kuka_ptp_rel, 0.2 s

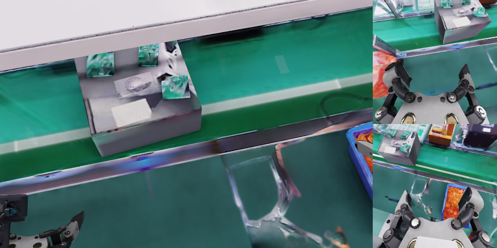R joints -78 -52 111 -126 -39 -4 78, 457 -344 314, 79 21 -57, 26 -96 0, 121. L joints 88 -85 -94 -127 77 -7 -64, 460 241 214, 82 -13 -56, -16 -99 1, 121. Camera 247 36 900, 43 -9 -90, -21 -98 0

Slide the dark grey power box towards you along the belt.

R: PTP_REL {A1 0.22, A2 -0.26, A3 -0.68, A4 0.03, A5 -0.54, A6 0.90, A7 -0.28}
R: GRIP(102.2)
L: PTP_REL {A1 -0.27, A2 -0.29, A3 -0.03, A4 0.30, A5 -0.01, A6 0.40, A7 0.05}
L: GRIP(108.5)
